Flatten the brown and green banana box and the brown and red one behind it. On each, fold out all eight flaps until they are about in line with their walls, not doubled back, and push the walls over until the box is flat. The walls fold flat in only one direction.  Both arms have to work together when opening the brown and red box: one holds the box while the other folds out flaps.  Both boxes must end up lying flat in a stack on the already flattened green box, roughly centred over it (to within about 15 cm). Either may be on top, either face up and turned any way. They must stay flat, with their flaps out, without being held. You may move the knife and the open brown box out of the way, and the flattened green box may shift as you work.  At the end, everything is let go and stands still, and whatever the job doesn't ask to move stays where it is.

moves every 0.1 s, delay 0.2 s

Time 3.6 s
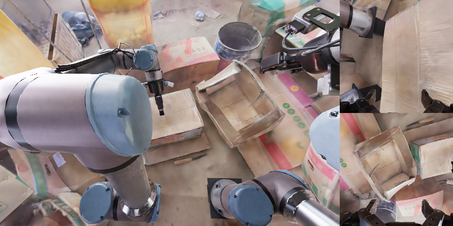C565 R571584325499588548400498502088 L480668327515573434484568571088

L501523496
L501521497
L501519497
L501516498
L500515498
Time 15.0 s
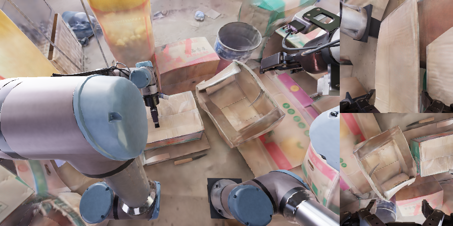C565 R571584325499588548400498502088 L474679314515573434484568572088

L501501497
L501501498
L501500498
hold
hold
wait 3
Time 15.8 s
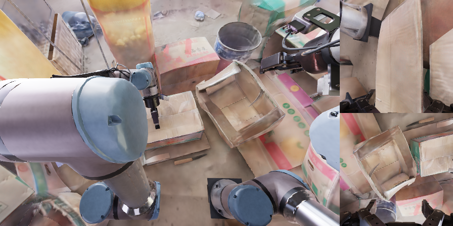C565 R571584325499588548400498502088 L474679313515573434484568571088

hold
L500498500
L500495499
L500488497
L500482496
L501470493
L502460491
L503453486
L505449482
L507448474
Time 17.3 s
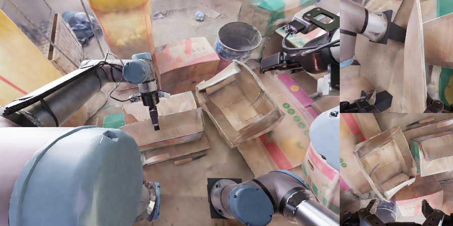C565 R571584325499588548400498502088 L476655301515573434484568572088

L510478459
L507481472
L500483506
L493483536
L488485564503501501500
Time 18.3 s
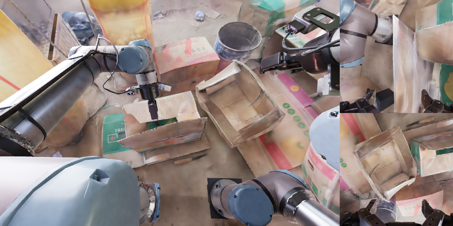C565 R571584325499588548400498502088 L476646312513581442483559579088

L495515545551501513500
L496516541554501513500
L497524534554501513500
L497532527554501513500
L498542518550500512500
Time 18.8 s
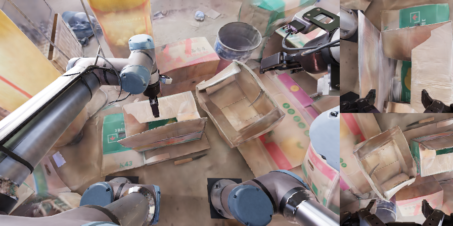C565 R571584325499588548400498502088 L475651325503599485480515597088

L499549510546500511500
L499546504538500509500
L499540500531500507500
L499528498520500505500
L499517497512500503500
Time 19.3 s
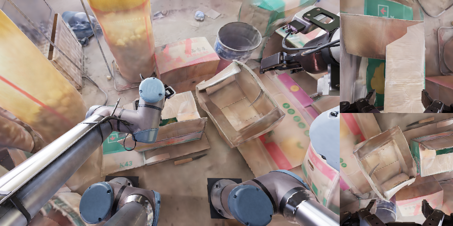C565 R571584325499588548400498502088 L475664330493594533482466592088

L499509498506500502500
L499505499
L499503499
L499502500
hold
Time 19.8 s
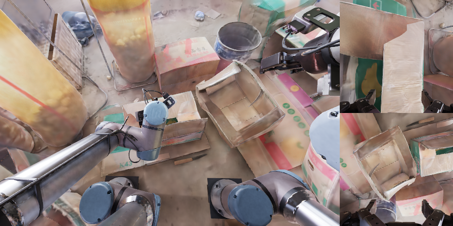C565 R571584325499588548400498502088 L474668329491590543483456588088

hold
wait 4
L500505501
L500510502
L500523505
L499535506
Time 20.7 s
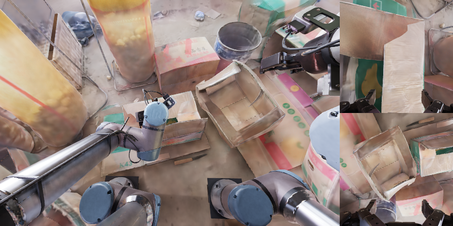C565 R571584325499588548400498502088 L474669330491590543483456588088

L499541506
L498543506
L498540506
L498537505
L498533506
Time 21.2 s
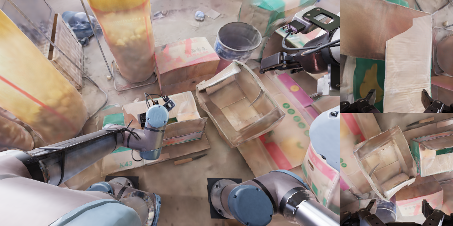C565 R571584325499588548400498502088 L474681332491590543483456588088

L498530507
L497522513
L496515518
L495501522
L495489524
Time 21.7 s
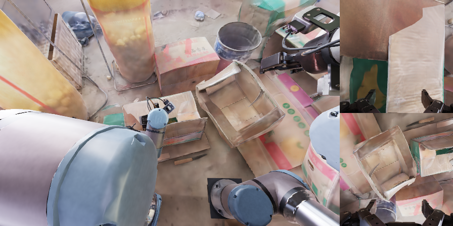C565 R571584325499588548400498502088 L473689335491590543483456588088

L495473522
L496460519
L496450518
L496444517
L495442520
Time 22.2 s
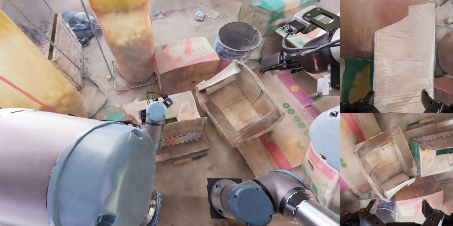C565 R571584325499588548400498502088 L472683340491590543483456588088

L495442523
L493444529
L492446533
L491452538
L491456541
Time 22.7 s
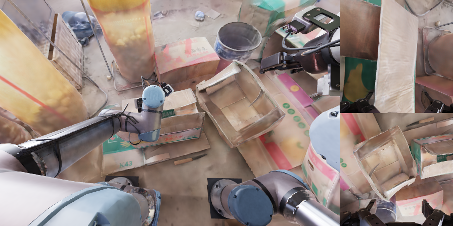C565 R571584325499588548400498502088 L471666347491590543483456588088

L489463545
L489469549
L489471546
L490472541
L496466516
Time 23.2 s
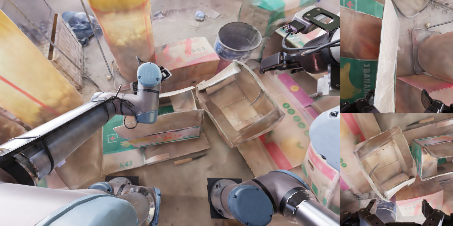C565 R571584325499588548400498502088 L468654362491590543483456588088

L502460493
L509465461
L516469435
L521481417500500498500
L524491406499500497500
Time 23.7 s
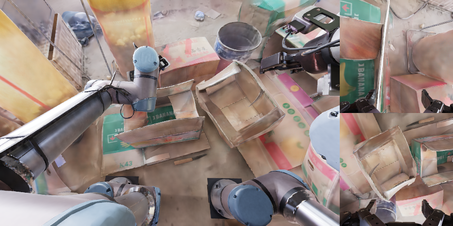C565 R571584325499588548400498502088 L468645360491590543483456588088

L525506418495502489500
L525519432491503481500
L526531453487505472500
L526539468484507465500
L526543479482507461500
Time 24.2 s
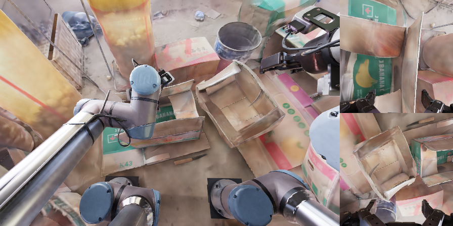C565 R571584325499588548400498502088 L475646334504593536480465592088

L525543486482508460500
L525547490484507463500
L525551493485506467500
L524557497490504475500
L523563500493502483500
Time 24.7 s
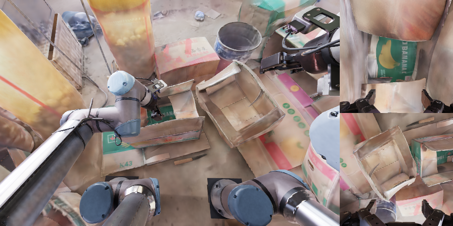C565 R571584325499588548400498502088 L483661330542590516479492598088

L519556502496501490500
L516549502498500495500
L511533501
L508521500
L505511499
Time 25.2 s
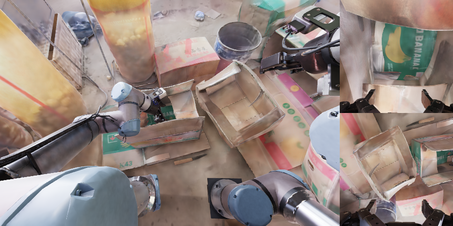C565 R571584325499588548400498502088 L488676330551585511480500598088

L503505499
L502503499
hold
hold
hold
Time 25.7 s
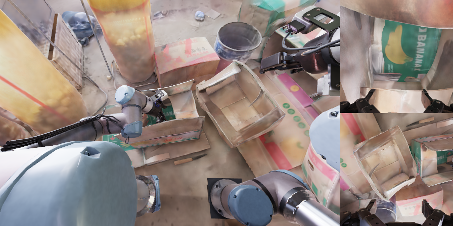C565 R571584325499588548400498502088 L489678330551585511480500598088

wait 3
L500502501
L500506502
L501514503500501500500
L502521504
L503528505500503500500
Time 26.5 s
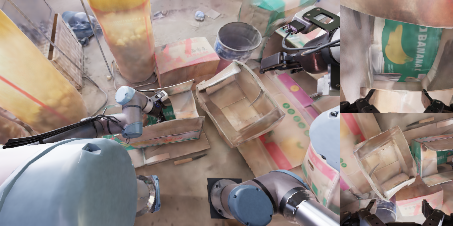C565 R571584325499588548400498502088 L489680330552585511480500598088

L504532506
L504534506500503500500
L504535507
L504535508500503500500
L504536508
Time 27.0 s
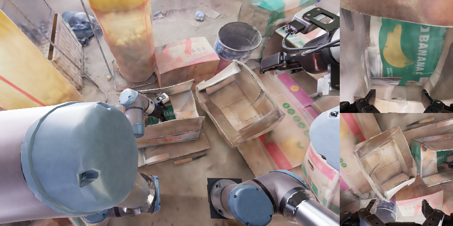C565 R571584325499588548400498502088 L490688331552585509482500598088

L508532508
L512528508500502500500
L520520509
L526512509
L527499508
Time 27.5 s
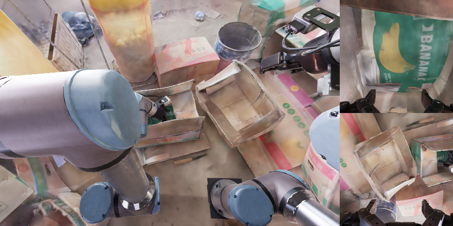C565 R571584325499588548400498502088 L494698333552585508484500599088

L527489507
L519471505
L513457503
L510444504
L510437504
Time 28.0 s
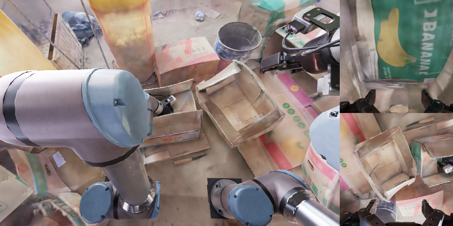C565 R571584325499588548400498502088 L500695335552585507485501599088

L516434504
L522434505
L531437506
L537440508
L545447509
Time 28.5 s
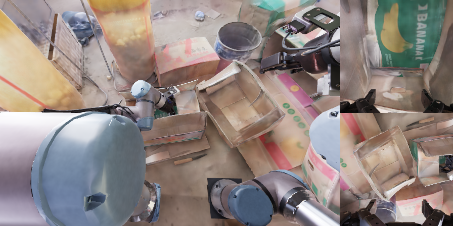C565 R571584325499588548400498502088 L506675336552585507485501599088

L551452510
L555462511
L557470511
L534480507
L511488502
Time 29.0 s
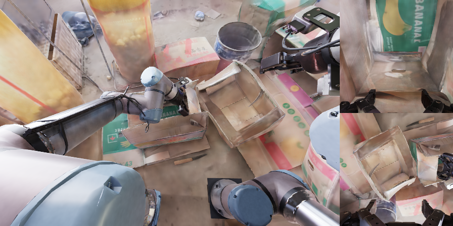C565 R571584325499588548400498502088 L520663338552585508485500599088

L471493495499500507500
L439497490498500514500
L414498485496500527500
L399501481493500539500
L397507480491500548500
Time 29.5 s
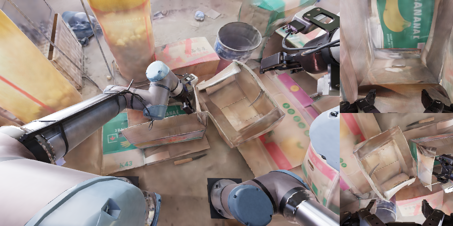C565 R571584325499588548400498502088 L512660337543590506485500599088

L398510482490501553500
L410523484490501554500
L421534487491501554500
L432544489491501552500
L440550491491501550500
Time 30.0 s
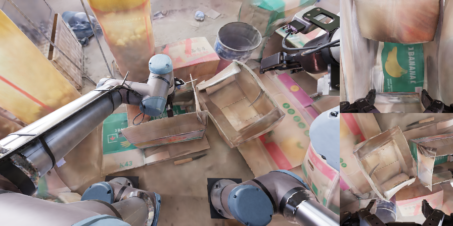C565 R571584325499588548400498502088 L486665332496600499485501599088

L453545492493501542500
L462539492494501534500
L500500500500500500500
L500500500500500500500
L506498494499500494500
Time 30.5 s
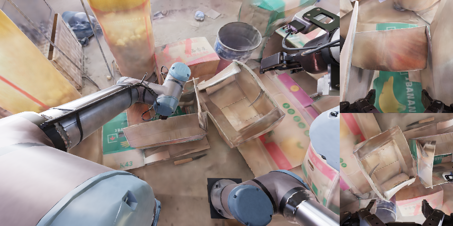C565 R571584325499588548400498502088 L474672335463593497484496599088

L508498493499500492500
L508498494499501492500
L508494497500500494500
L506494499500500497500
L504495500
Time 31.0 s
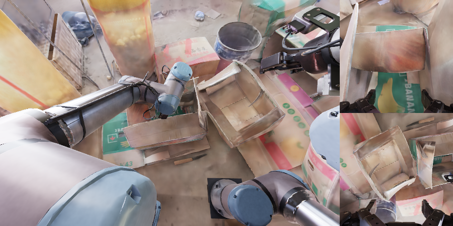C565 R571584325499588548400498502088 L476671334466594496485498599088

L502496500
L501496501
L501497501
L500497501
L500498501
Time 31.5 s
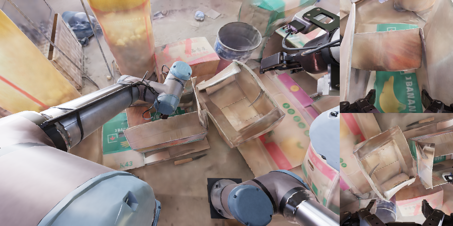C565 R571584325499588548400498502088 L476671333467594496484499599088

hold
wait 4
L500497500
L500493500
L500485500
L500479500
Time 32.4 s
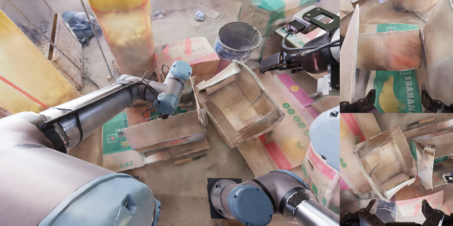C565 R571584325499588548400498502088 L476669334467594496484498599088

L500478500
L500479500
L500485500
L500490500
L500495500
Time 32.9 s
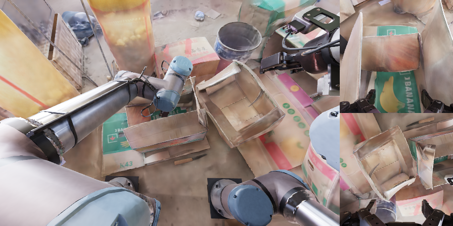C565 R571584325499588548400498502088 L476663334467594496484498599088

L500498500
hold
hold
hold
hold
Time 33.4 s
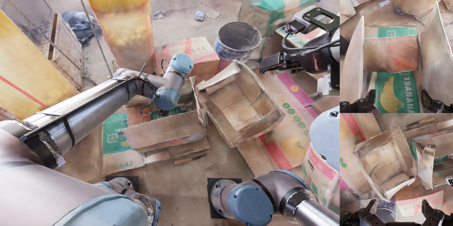C565 R571584325499588548400498502088 L476662334467594496484499599088

L501496498499499496500
L503491496497499492500
L506479491493496481500
L508467487489494473500
L511464482484493469500
L513463478480493468500
L514472471473493472500
L515480465467494477500
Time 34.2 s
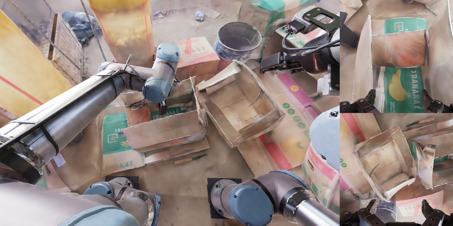C565 R571584325499588548400498502088 L478655330490598484481514597088

L516490461463496482500
L516499458462497486500
L514510460469499490500
L512519463477499493500
L510525466486500496500
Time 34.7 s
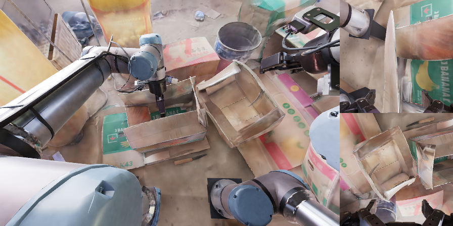C565 R571584325499588548400498502088 L483651318510586450483551584088

L509529467492500498500
L509522464496500499500
L510514462
L511500457
L512489453
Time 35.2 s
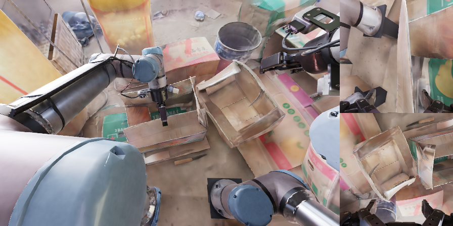C565 R571584325499588548400498502088 L485658307512579440484561578088

L512483449
L513479446
L513482444
L514486442
L514493443
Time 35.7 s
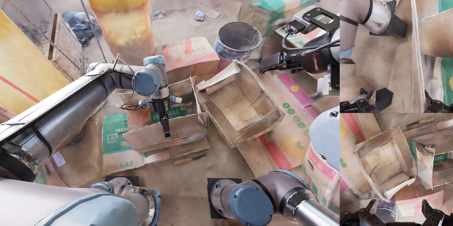C565 R571584325499588548400498502088 L488653292512579440484561578088

L514499445
L511499464
L508498482
L504492512501499499500
L500486536502499499500
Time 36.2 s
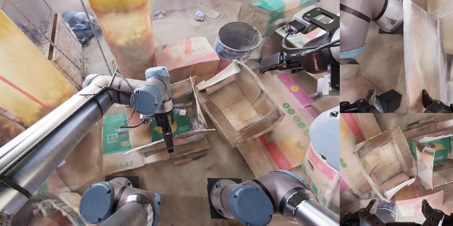C565 R571584325499588548400498502088 L492652279512579440484561578088

L501485560511497496500
L501485576519496494500
L503488588529494491500
L505490595537493489500
L509495595540492487500
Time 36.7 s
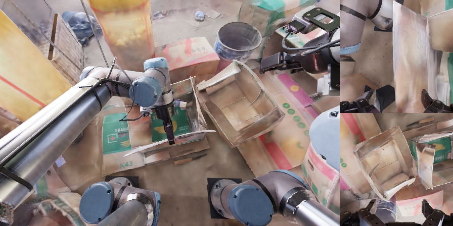C565 R571584325499588548400498502088 L493648296518586452484550585088

L512498593542492486500
L521511578536493486500
L530522565531494486500
L540535552526495486500
L548545542522495485500
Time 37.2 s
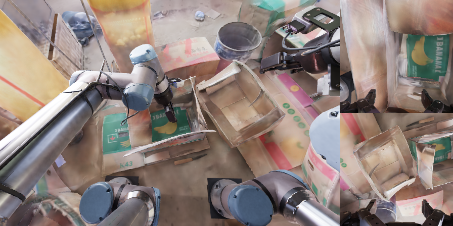C565 R571584325499588548400498502088 L498649321533594488483519597088

L553543534518497487500
L555538528514497488500
L556523522510498491500
L555511517506499494500
L555501514503500497500
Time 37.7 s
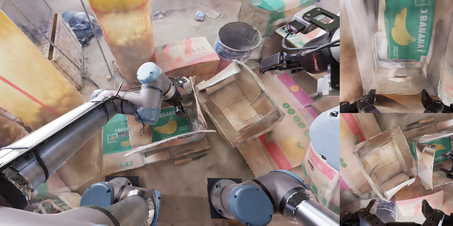C565 R571584325499588548400498502088 L513660333546588508480502598088

L555494514
L554493513
L552494512
L538496509
L524498505
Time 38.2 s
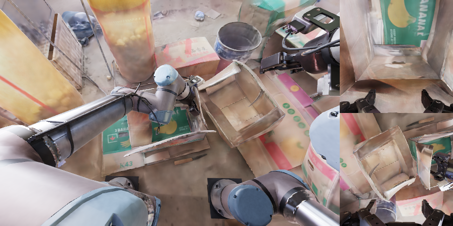C565 R571584325499588548400498502088 L529660336549587510480500598088

L489496497499500503500
L457494489499500506500
L428492482496500517500
L407490477493500528500
L397492474490500538500
